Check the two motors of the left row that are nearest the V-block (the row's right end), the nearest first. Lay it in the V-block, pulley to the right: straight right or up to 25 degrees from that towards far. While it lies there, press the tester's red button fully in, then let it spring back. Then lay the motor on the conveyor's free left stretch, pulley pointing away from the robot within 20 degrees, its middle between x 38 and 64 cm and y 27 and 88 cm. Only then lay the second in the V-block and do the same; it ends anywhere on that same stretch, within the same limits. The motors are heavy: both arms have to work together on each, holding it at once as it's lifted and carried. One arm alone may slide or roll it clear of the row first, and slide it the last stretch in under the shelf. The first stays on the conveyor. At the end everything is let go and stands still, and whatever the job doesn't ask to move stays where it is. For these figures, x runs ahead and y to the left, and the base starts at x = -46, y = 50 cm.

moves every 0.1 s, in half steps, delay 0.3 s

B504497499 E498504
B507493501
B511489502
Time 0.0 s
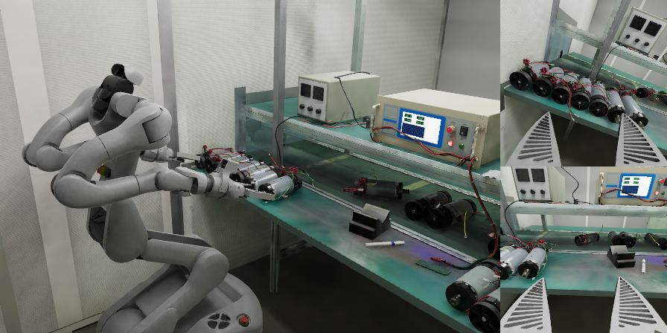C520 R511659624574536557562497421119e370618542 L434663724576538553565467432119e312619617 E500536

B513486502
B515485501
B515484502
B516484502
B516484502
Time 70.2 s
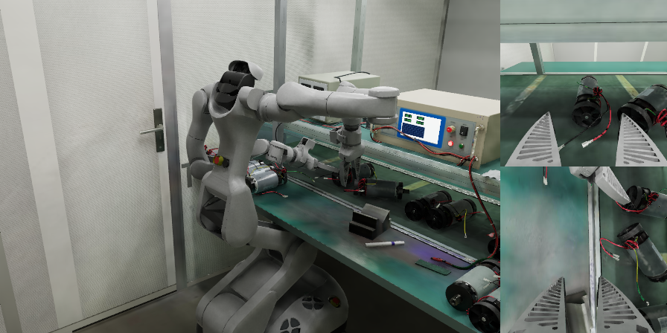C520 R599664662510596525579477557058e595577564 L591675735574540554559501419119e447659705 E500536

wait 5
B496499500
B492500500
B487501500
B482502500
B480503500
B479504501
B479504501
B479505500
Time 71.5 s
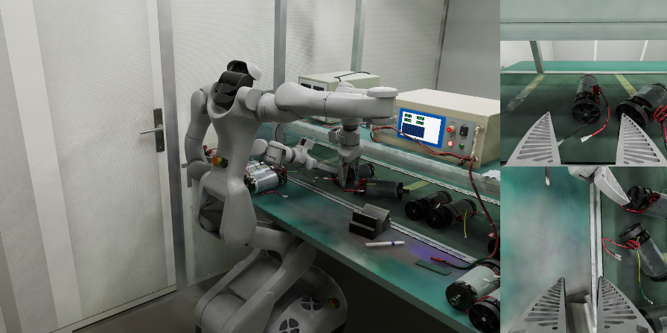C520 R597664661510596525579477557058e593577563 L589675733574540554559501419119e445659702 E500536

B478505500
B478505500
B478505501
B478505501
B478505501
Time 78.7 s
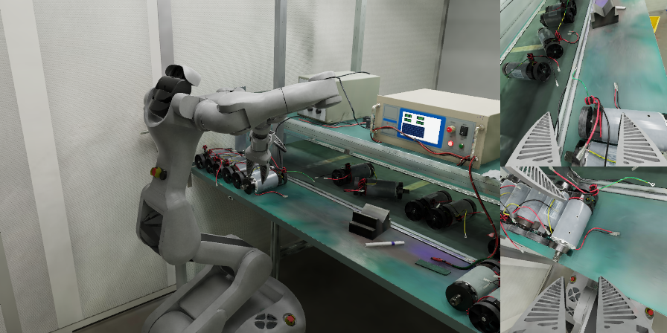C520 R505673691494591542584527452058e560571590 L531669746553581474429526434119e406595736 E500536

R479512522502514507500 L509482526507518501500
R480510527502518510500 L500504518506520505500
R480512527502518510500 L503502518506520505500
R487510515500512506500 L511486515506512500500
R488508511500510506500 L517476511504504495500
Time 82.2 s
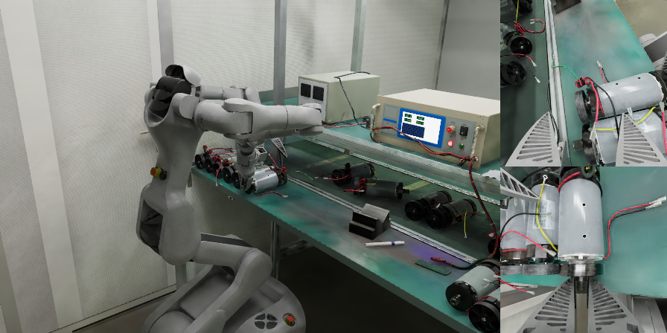C520 R493694717495587549553544427021e551599612 L529675753534588467410521461119e432577737 E500536

R498502496500498500488
R498502496500498500489
R498502496
R498502496
R498502496
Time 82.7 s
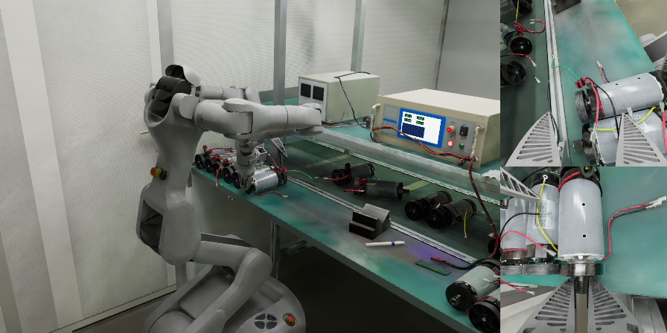C520 R493694717495587549553544427021e551599612 L529675753534588467410521461119e432577737 E500536

R498502496
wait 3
R502494494496498505490
R506486492494496508490
R520480480494486508490
R529476469494478508490
R539480463495472503490e525482443
R548486459498468499490e521488444
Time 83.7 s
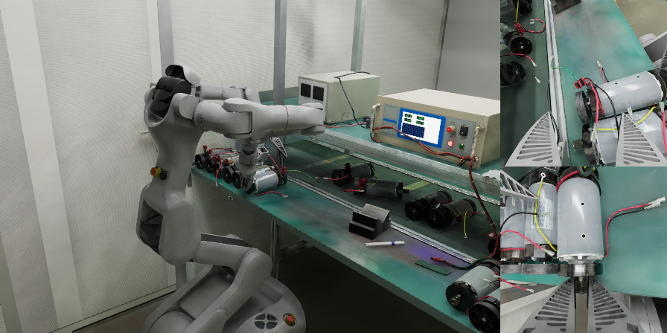C520 R494693715491588546554543428021e552598609 L529675753534588467410521461119e432577737 E500536

R551492462500468497490
R554490464500468497490
R558490468500466497490
R559490471498466496490
R559488477498468493490e501492498
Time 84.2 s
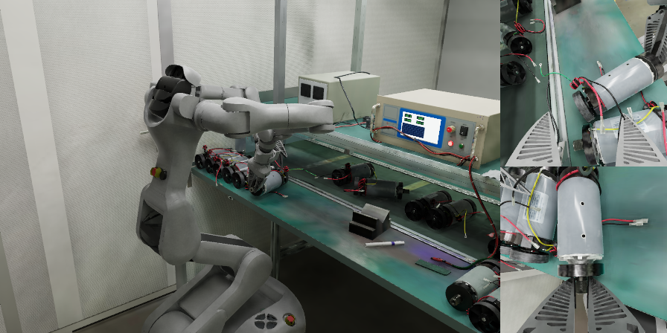C520 R504691704480590539572541444021e557593598 L529675753534588467410521461119e432577737 E500536

R561488481499468492490e499496504
R557492485500470494490
R557492488500470494490
R559488492501468490490
R558486497501468490490
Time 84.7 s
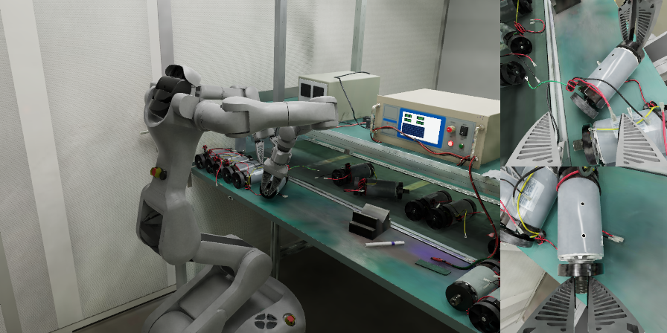C520 R519692696474592529588535468021e558590597 L529675753534588467410521461119e432577737 E500536

R557486501501470490490
R554486504502470488490
R553488508502470488490
R553486511502470488490
R551486514503472487490
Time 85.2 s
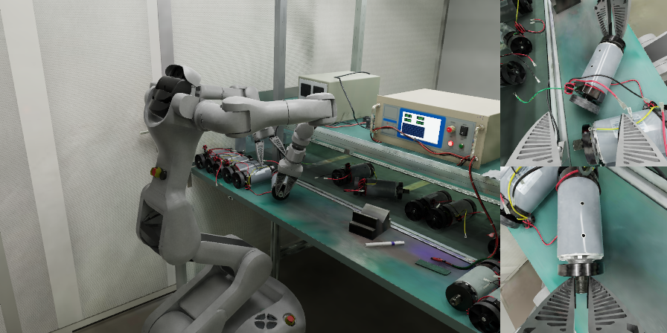C520 R534692693475595521596526495021e557588603 L528675753534588467410521461119e431577737 E500536

R544488516505474488490
R531488516505482491490
R524486518505486494490
R524486518505486494490
R521486518505488494490
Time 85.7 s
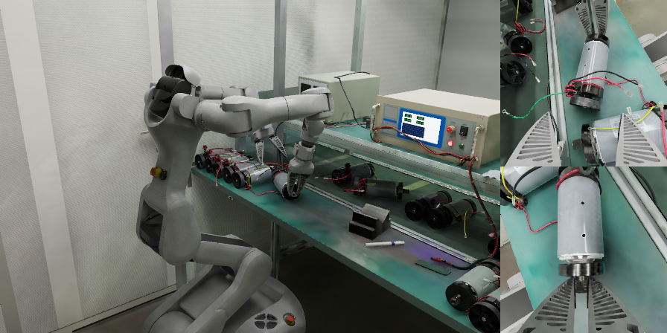C520 R546692694481597516597516519021e555585608 L528675753534588468410521461119e431577737 E500536

R517486517504490495490
R514488514505492497490
R511488515505492497490
R511488515504494498490
R511486515504494498490
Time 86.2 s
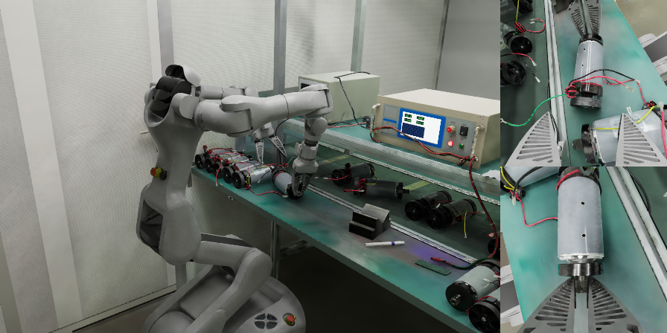C520 R551692695484597516595511530021e555583608 L528675753534588468410521461119e431577737 E500536

R511488515505492497490
R510488513504494495490
R505488512
R502488513
R501488511
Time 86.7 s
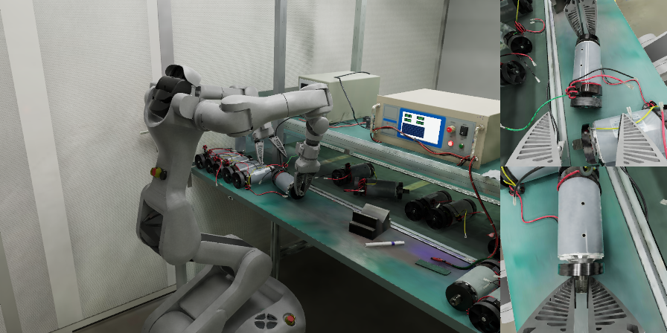C520 R554692696486598517593508535021e555582608 L528675753534588468410521461119e431577737 E500536

R501488511
R501488511
R501488511
R502490510
R501492508
R501492508
R501492508 L510526488
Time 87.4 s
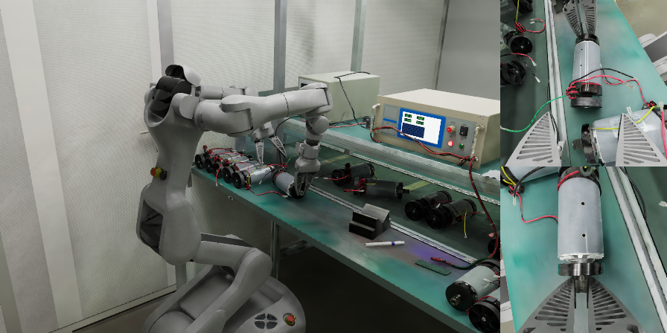C520 R554692696486598516593507536021e555582609 L528675753534588468410521461119e432577737 E500536

R501492508 L519552477497500500500
R501492508 L511548478
R501492508 L512550476
R501494508 L518558473497500500500
R501494508 L510548479
R501494508 L511550478e527514489
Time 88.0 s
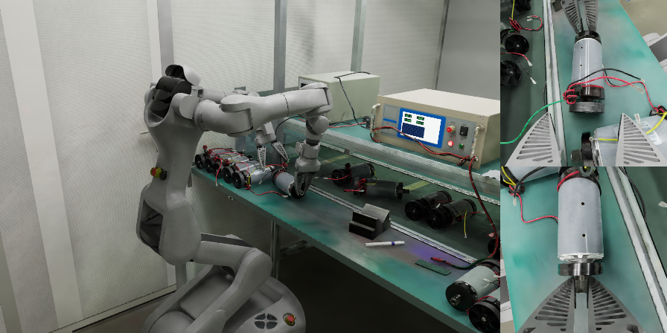C520 R554691696486598516593507536021e555582609 L532682750535588467410521461119e435580736 E500536

R501494508 L518558476e534518487
R499494507 L524542478
R499494507 L517536480
R499494507 L505524488499500502484
R499496507 L498512493499500502484
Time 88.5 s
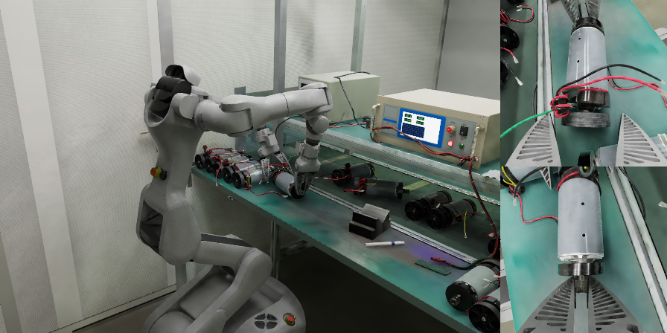C520 R554691696486598516593507536021e555581609 L536695745535587466410520460119e441585734 E500536

R499496507 L497504497500500500493
R499496507
R499496507
R499496507
R499496507 L500504500500500500486
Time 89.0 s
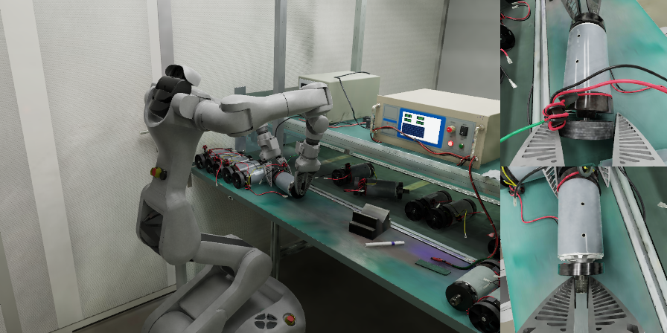C520 R555691696486598517593507536021e555581609 L537698743535587465410520460103e443587733 E500536

R499496507 L500502500500500500486
R499496507 L500502500500500500487
R499496507 L500502500500500500487
R499496507 L498502499500500500487
R499496507
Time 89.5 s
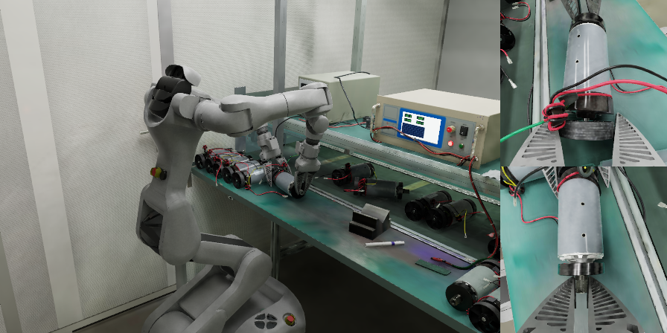C520 R555691696486598517593507536021e555581608 L537698743535587465410520460103e443587733 E500536

R498496506
R498496506
R498496506
R498496506
R500486506504498501490 L498490499502498501490
R502476504 L500476497504498501490
R513458490507496501490 L509448484507498501490
R528446479508494499490 L520422473510496498490
R545448465507492495490 L533422458508494494490
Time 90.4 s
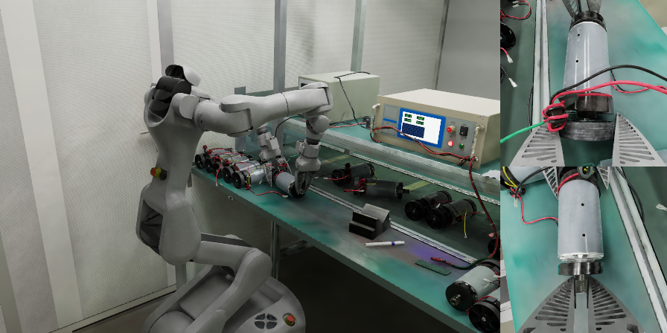C520 R555690696486597517593507537021e555580607 L536698743534588466411519459103e442586733 E500536

R549458458505492494490 L538434449506492492490
R548466456504492493490e511486444 L535446446505494494490
R549472455502492494490e510492445 L535454443504492493490
R550478451502492494490 L539462439504492493490
R550482448501492493490 L539466436504494493490
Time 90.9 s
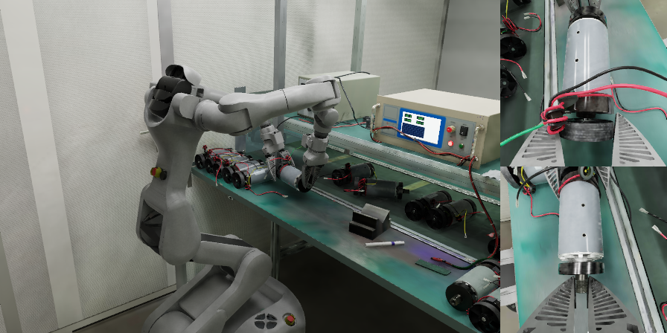C520 R562680689487597521590503543021e559574596 L541687735537590475414523455102e434577736 E500536

R551482449501492493490 L542464436504494493490
R552484447501492493490 L541466433504492493490
R551486446501492493490 L540468434504494493490
R551486446502492491490e498504443 L541470433504494493490
R552486445502492491490e497508442 L544472433506494492490
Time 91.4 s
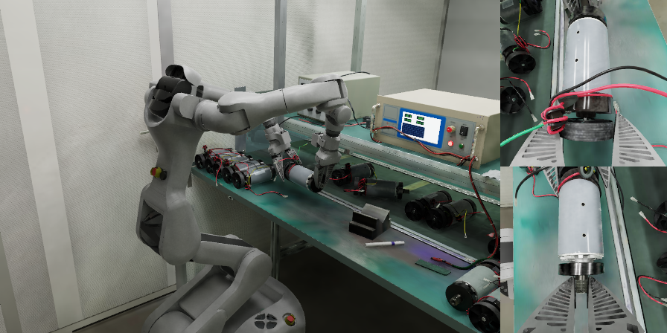C520 R574676677490597521586498550021e560571584 L549682721542589481419528449102e435574736 E500536

R548490446502494494490 L540476434505494494490e530514489
R547492445500494494490 L539478433504494493490e533520486
R549490445501492493490 L540482431504492493490
R547490445501492493490 L540480431505494494490
R549490445502494494490 L544480433505494494490
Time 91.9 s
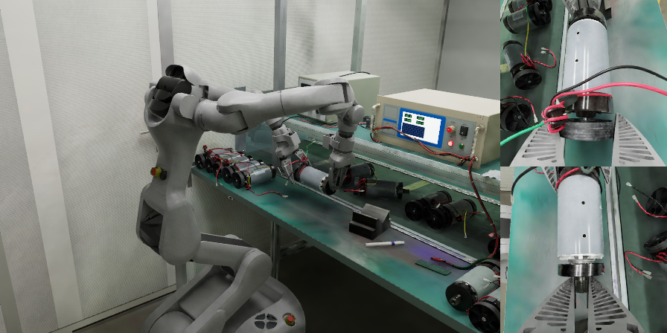C520 R586673664495598521582492557021e560571571 L558677706547588488424533444102e442575733 E500536

R549492445502494494490 L544482433504494493490
R548492446501494496490 L544482433504494493490
R550494448500494494490 L544482433504494495490
R552494445501496493490e489520467 L547484432504496495490
R549496445502496494490e489520467 L547484432502496494490
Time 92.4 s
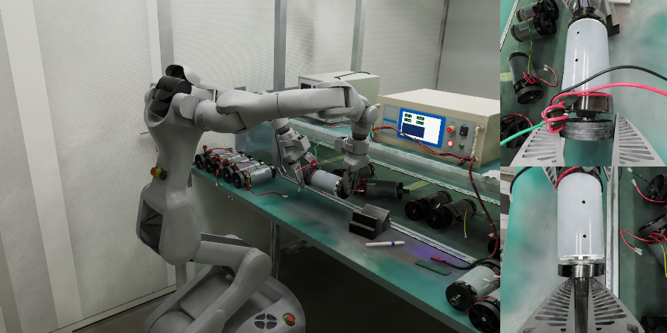C520 R598671651498598522577487563021e558572560 L567676691551586495430538440102e453579728 E500536

R548500446503496497490 L546486434502496494490
R548504444500496497490 L545490431502496494490
R549502445501496496490 L548488434502496494490
R548506444 L547490432e549490436
R551506443500498497490 L550490432503498497490e548482431
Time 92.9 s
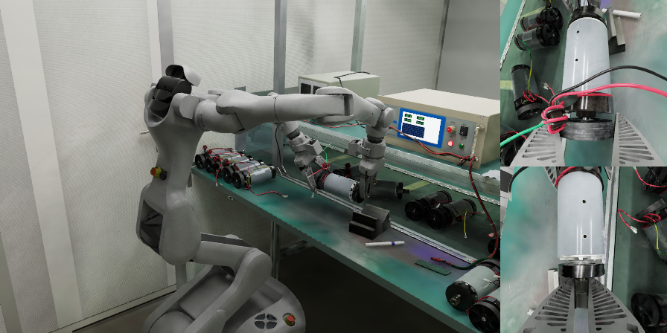C520 R611670638501597523572483567021e556575554 L578674677553585501434541437102e467584717 E500536

R551508446 L552486436
R547508451500500497490 L549488439501500496490
R541506458 L544488451
R534506466 L538488459501500496490
R528506474501500498490 L531488466
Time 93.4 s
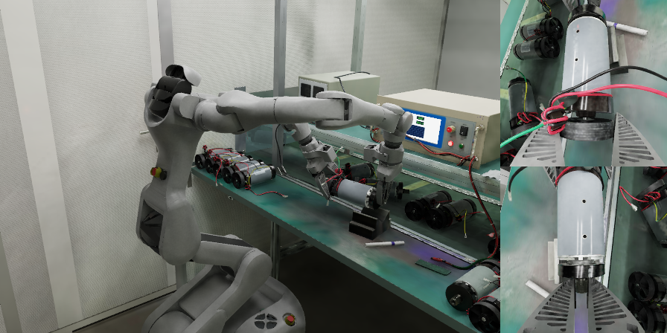C520 R623671625503597523570482569021e555578552 L588675663553584504437543435101e478584701 E500536

R520504480 L525488474e511472465
R516504485 L522488480e509468471
R515502492e502490510 L520482486
R514500493e502488510 L519484487
R514494493 L519484487
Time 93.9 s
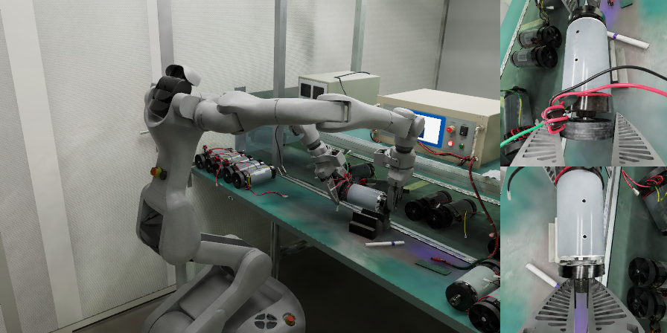C520 R630672618503597523569481570021e556580553 L595676655554584504438543435101e483582691 E500536

R511496496 L518484491
R507502495 L513488490
R505502494 L513490490e504478480
R507502495 L513488490e503476481
R506500500 L512484495
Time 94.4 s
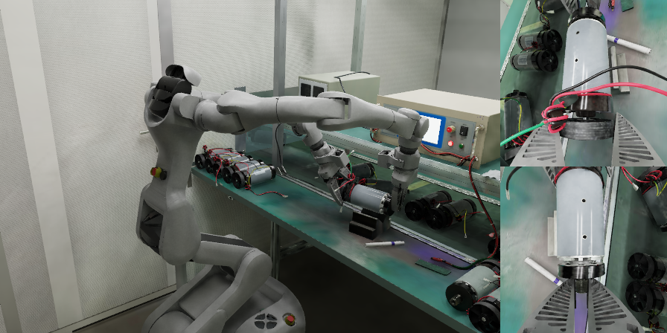C520 R633672616504597523569480570021e556579555 L597676653554584504438544435101e484579686 E500536

R503498503 L511484496
L508486496
L508486496
L508486496
L508486496
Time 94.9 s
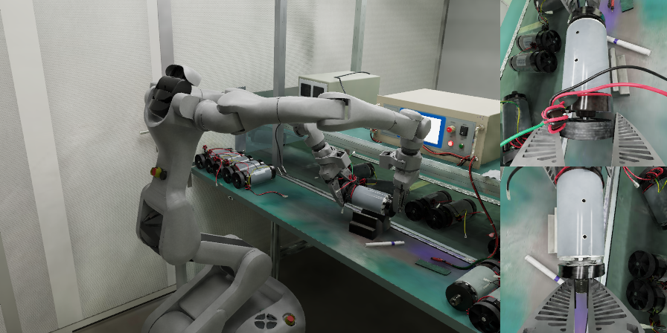C520 R633672615504597523569481570021e557579555 L598677652554584504438543435101e485577684 E500536

L507488498
L505490497
L505490497
L504492498
L504492498
R497508500 L504502498
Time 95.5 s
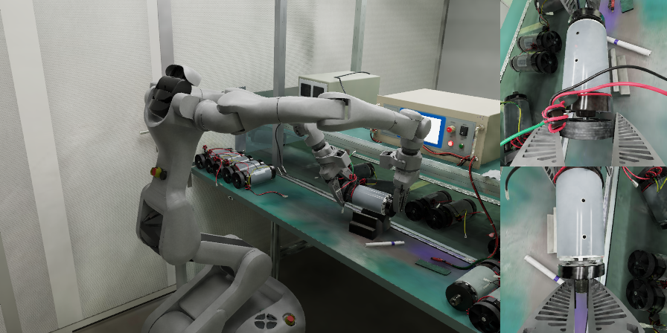C520 R634672615504597523569480569021e557580555 L599676652554584505438544435101e485577683 E500536

R497516500 L504508498
R497518500 L503514497
R497514500 L504512498
R496510502 L503508500
R496508502 L503506500
R496510502 L503508500
R496510502 L503508500
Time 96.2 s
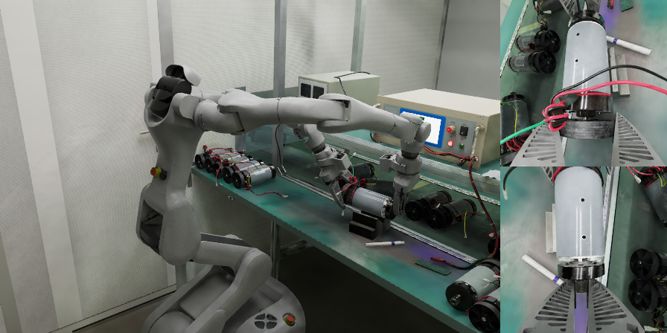C520 R634676615504597523570480569021e557581556 L599678651554584504438544435101e485578683 E500536

R496510502 L502508501
R496504502 L503504500e500492494
R496502502 Le500490494
R494500500 L501496498
R494500500
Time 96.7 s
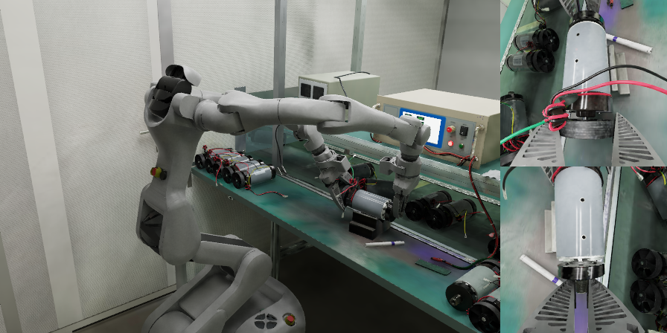C520 R634678615504597524570480569021e557581556 L599681652555584504438544435101e485579683 E500536

R494500500
R494500500
R494500500
R494500500
R494500500500498500528 L501498498501500498521
R494500500500498500528 L501498498501500498521
R495502496499498502520 L494502500500500500515
R498502493 L490506502
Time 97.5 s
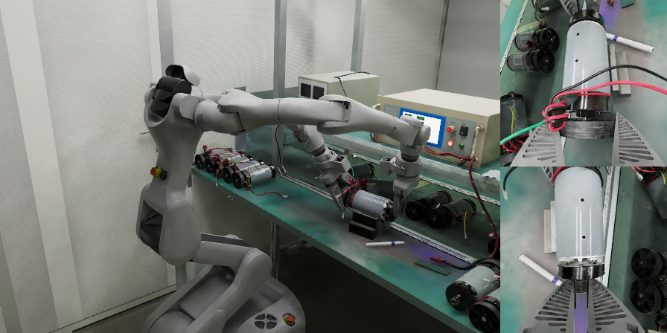C520 R634678615504597524570480569025e557582556 L600680652555583504438545435103e485578682 E500536

R495504493 L490508505
R497502495 L493506502
R501502493 L495504503
R506474481498502499506 L486488501493500502500
R506446474498500499506 L476472501486500501500
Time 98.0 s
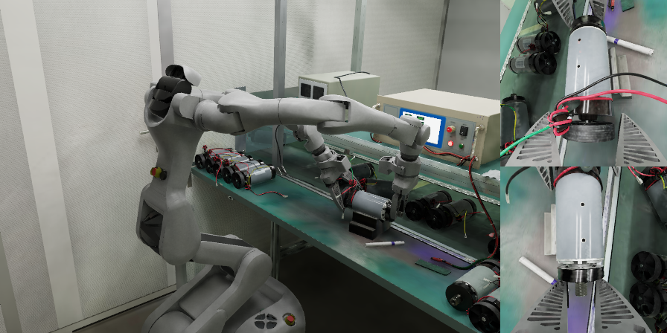C520 R634678616503597524569480570048e557581556 L600680651556583504438545436119e485578684 E500536

R513428469 L474460506483502499500
R511452481 L484474510490500499500
R513448490502504491495 L492484512488500498500
R515434492503506487495 L495488503481502497500
R518418491506508484500 L492490504477502499500
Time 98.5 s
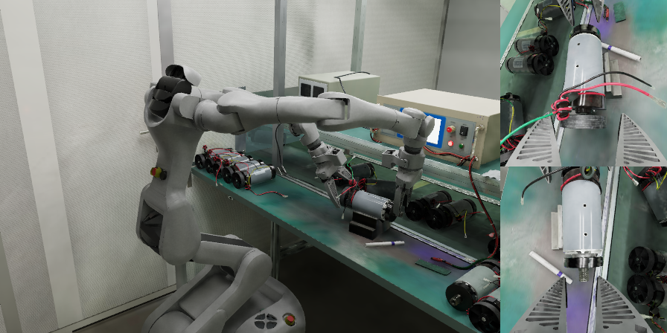C520 R635669611503597523569481569053e556579554 L595676651555583496437538432119e482578693 E500536

R514444493505506488500 L495494503484502500500e483496530
R514444496503508487492 L497496503484502500500
R516436490501510483492e474474462 L499492502480502499500
R520420496506512481500e470474459 L496492505477502499500
R522428505506508484500 L496496502486502498500
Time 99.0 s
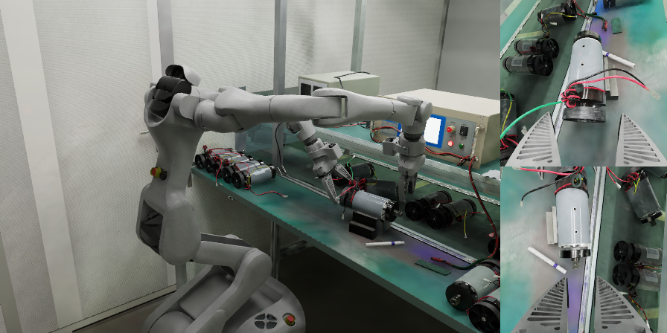C520 R638656609514596524570473566045e552575546 L594674652555582484437529428119e477579703 E500536

R519434503506508484492 L500498503486502498500
R518434491503510481492 L498498499480502499500
R520420496505512478500e475494468 L499500507477502499500
R511446499504508485500e481484479 L499500507486500498500
R520428504506506481491 L504500508486500498500
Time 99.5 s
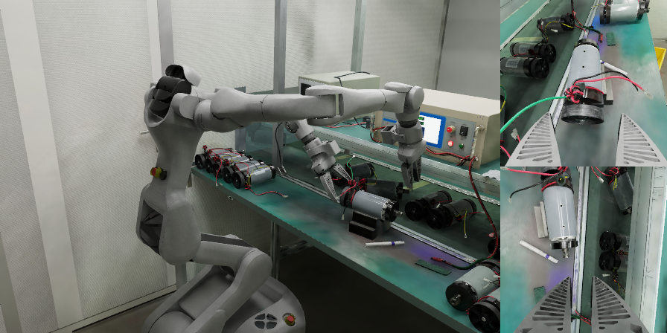C520 R641642607529593524571463560033e547572539 L593674652555578470435517426119e473581709 E500536

R524420499505510478491 L502498501480502499500
R523418498505512478500 L502502507477502499500
R514448499503508487500 L502502507487500500500
R516450500503508487492 L502502507487500500500
R524438497503510481492 L500498503480502499500
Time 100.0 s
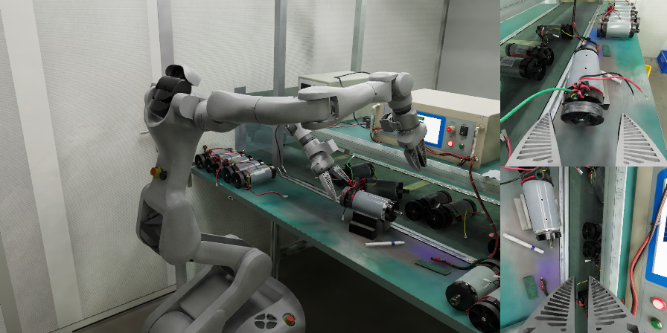C520 R646627606545586523569450553021e543572533 L593674652555571456434505425119e470585713 E500536

R527424499504512477500 L501502508477502499500
R516450500504508485500e492484494 L500502506486502498500
R519454503503508487495e494476495 L502504504486502498500
R529434503504510483495 L500502503483502499500
R526442504501508483500 L502504504483500499500
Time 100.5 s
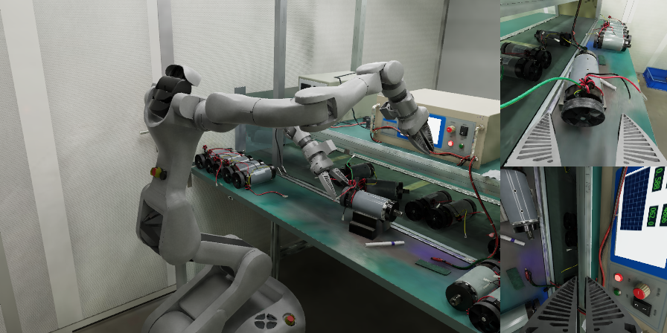C520 R651614606558579521565440547012e542572532 L593675653554564445433493426119e468590714 E500536

R521460500500506487500 L503502500486502498500
R513472500502504491500 L500500497493502499500
R513480500501504493496 L501498496
R514478502501504493500e500480503 L500496497
R513480503501504493500 L500496497
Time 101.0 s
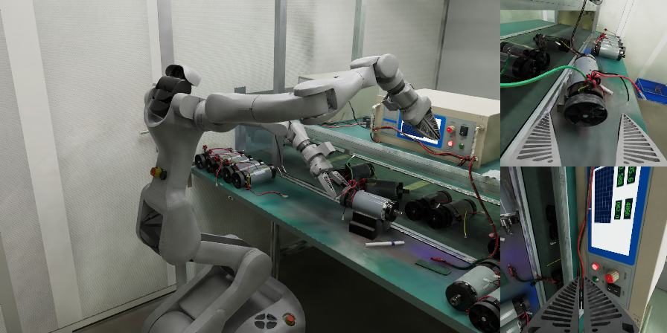C520 R656603607568571519560431541004e542567533 L593676655554556437432484428119e468594713 E500536

R510486501500504494500 L500496497
R506488502
R504490501501502498500
R506490500
R507492501501502496500
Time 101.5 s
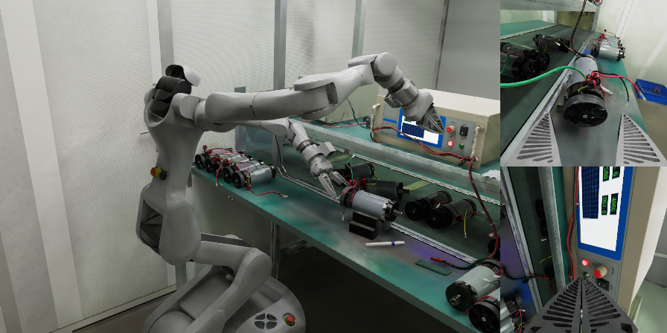C520 R659598608573567517557428539000e542564533 L593676654554556437432484428119e469595713 E500536

R507490501
R504494498
R503494497
R500496500
hold
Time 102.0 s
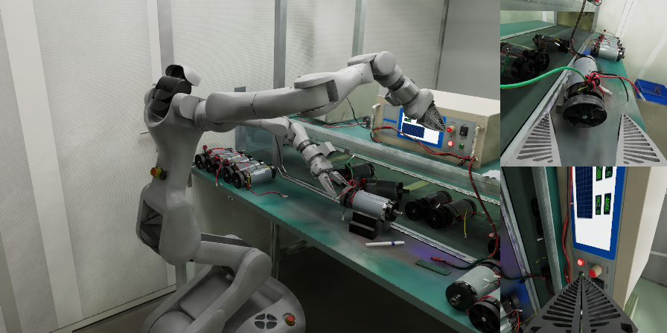C520 R660597608574565516556427538000e542563534 L593676654554556436432484429119e469595713 E500536

hold
R504498501
R509498502
R509500502
R507502504500500500500
R509502505
R506502502
